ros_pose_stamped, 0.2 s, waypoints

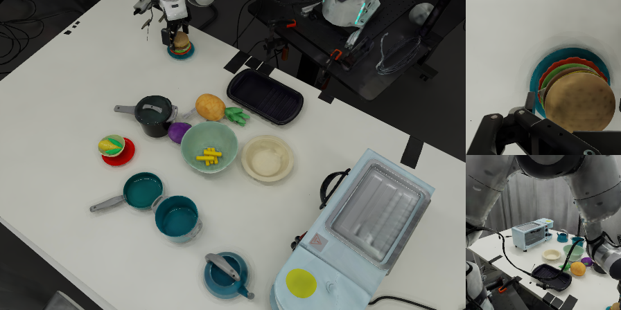R 496 -322 42, 0 0 -100, -94 -34 0, 88. Camera 995 513 981, -31 -34 -89, -74 67 1
pose: {position: {x: 0.4960, y: -0.3220, z: 0.0417}, orientation: {x: 0.820, y: -0.573, z: -0.001, w: 0.002}}
gripper: {position: 0.0880}

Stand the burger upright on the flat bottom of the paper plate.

pose: {position: {x: 0.4960, y: -0.3220, z: 0.0417}, orientation: {x: 0.820, y: -0.572, z: -0.001, w: 0.002}}
gripper: {position: 0.0838}
